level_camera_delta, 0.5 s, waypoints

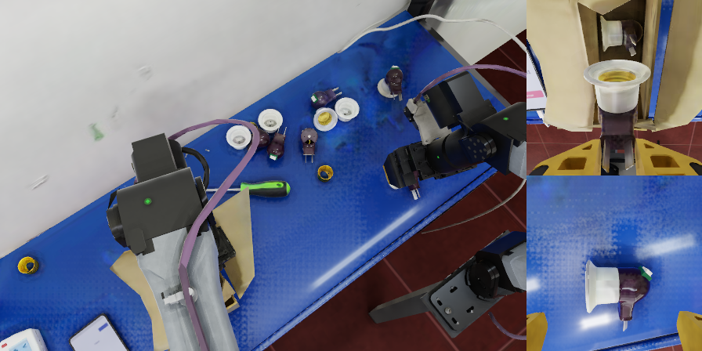R 274 738 309, -15 96 22, 94 8 32, 82. L -98 622 105, -6 100 -6, 85 9 51, 17. Camera 816, 0 93 36, 100 0 0

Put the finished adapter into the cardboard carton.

R501538507501505501500 L502521495501500494483
